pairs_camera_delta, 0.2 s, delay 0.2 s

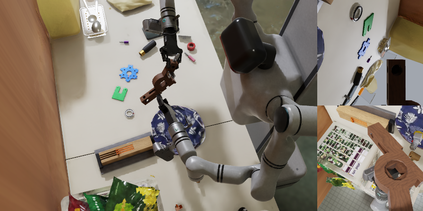R 50 -150 1319, 7 97 -24, 85 7 53, 30. L 15 -20 1369, -32 -72 62, -52 -41 -75, 39. Camera 1385, 0 -45 -89

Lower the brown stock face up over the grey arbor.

R: position x=+0 y=+0 z=+0 rotation rx=+0.0 ry=-0.1 rz=+0.1 grip=-30 | L: position x=-16 y=-13 z=+14 rotation rx=+0.4 ry=-0.1 rz=+0.3 grip=+1
